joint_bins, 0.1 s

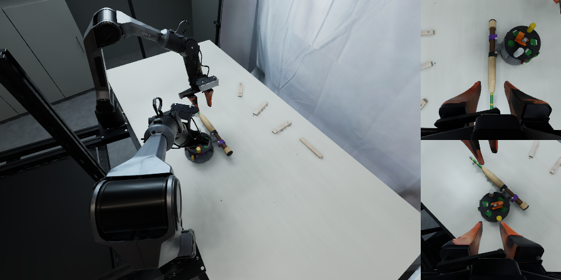R joints 63 80 -45 -17 34 33, 182 -34 139, 36 31 -88, 66 -75 0, 32. L joints -7 106 -70 -31 57 93, 326 112 108, 0 -41 -91, -100 4 -1, 45. Camera 14 -423 688, 33 51 -79, 84 -54 1

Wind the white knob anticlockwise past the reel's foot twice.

done
